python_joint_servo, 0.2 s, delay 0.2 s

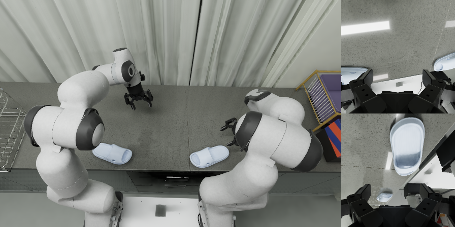R joints -5 2 -26 -145 32 106 -19, 319 -347 151, -19 70 -69, -97 -22 4, 84. L joints -13 9 0 -117 -20 106 -47, 462 101 224, -37 -24 -90, 0 -97 26, 85. Camera -149 -36 1182, 51 -2 -86, -1 -100 1
right.servo_j([-0.092, 0.027, -0.456, -2.526, 0.560, 1.849, -0.327])
right.gripper.move(0.084)
left.servo_j([-0.232, 0.159, -0.006, -2.044, -0.341, 1.857, -0.821])
left.gripper.move(0.085)

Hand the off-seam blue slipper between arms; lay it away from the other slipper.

finish()
